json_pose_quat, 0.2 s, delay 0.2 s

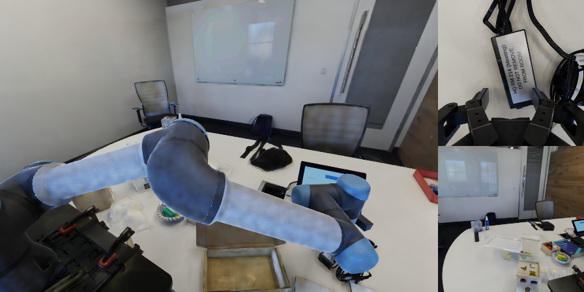R 685 540 46, 0 0 -100, 69 -73 0, 60. Camera 541 34 664, -42 78 -46, 88 47 -3
{"arm": {"position": [0.685, 0.540, 0.046], "rotation": [0.000, -0.929, -0.369, 0.000], "gripper": 0.060}}

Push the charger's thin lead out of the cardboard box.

{"arm": {"position": [0.684, 0.539, 0.048], "rotation": [0.000, -0.929, -0.370, 0.002]}}
